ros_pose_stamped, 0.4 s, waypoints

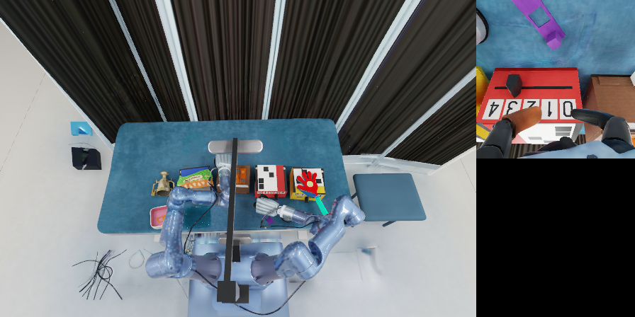R 323 -139 122, 57 -3 -82, 4 100 -1, 31, tips 3 100 113, -8 127 135, -13 79 74, -29 84 66, -47 88 59. L 505 64 137, -2 0 -100, 100 -5 -2, 24, tips -2 102 112, 15 127 134, 23 76 91, 36 81 75, 55 88 71. Camera -86 -26 1383, 46 1 -89, -1 -100 -2
right_pose: {position: {x: 0.3227, y: -0.1394, z: 0.1220}, orientation: {x: 0.018, y: 0.954, z: -0.008, w: 0.300}}
right_gripper: {position: 0.0310}
right_thumb: {thumb_x: 0.0026, thumb_y: 0.1002, thumb_z: 0.1126}
right_index: {index_x: -0.0085, index_y: 0.1272, index_z: 0.1352}
right_middle: {middle_x: -0.0129, middle_y: 0.0785, middle_z: 0.0739}
right_ring: {ring_x: -0.0289, ring_y: 0.0843, ring_z: 0.0657}
right_little: {little_x: -0.0465, little_y: 0.0877, little_z: 0.0588}
left_pose: {position: {x: 0.5054, y: 0.0636, z: 0.1365}, orientation: {x: -0.723, y: -0.691, z: 0.006, w: 0.006}}
left_gripper: {position: 0.0239}
left_thumb: {thumb_x: -0.0024, thumb_y: 0.1023, thumb_z: 0.1115}
left_index: {index_x: 0.0145, index_y: 0.1268, index_z: 0.1340}
left_middle: {middle_x: 0.0228, middle_y: 0.0759, middle_z: 0.0914}
left_ring: {ring_x: 0.0364, ring_y: 0.0814, ring_z: 0.0755}
left_little: {little_x: 0.0548, little_y: 0.0876, little_z: 0.0715}

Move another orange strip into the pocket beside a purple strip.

right_pose: {position: {x: 0.3225, y: -0.1401, z: 0.1214}, orientation: {x: 0.022, y: 0.954, z: -0.004, w: 0.300}}
right_gripper: {position: 0.0363}
right_thumb: {thumb_x: 0.0028, thumb_y: 0.1009, thumb_z: 0.1113}
right_index: {index_x: -0.0084, index_y: 0.1267, index_z: 0.1350}
left_pose: {position: {x: 0.4897, y: -0.0062, z: 0.1765}, orientation: {x: -0.717, y: -0.690, z: 0.069, w: -0.065}}
left_gripper: {position: 0.0310}
left_thumb: {thumb_x: -0.0025, thumb_y: 0.1026, thumb_z: 0.1109}
left_index: {index_x: 0.0145, index_y: 0.1260, index_z: 0.1338}
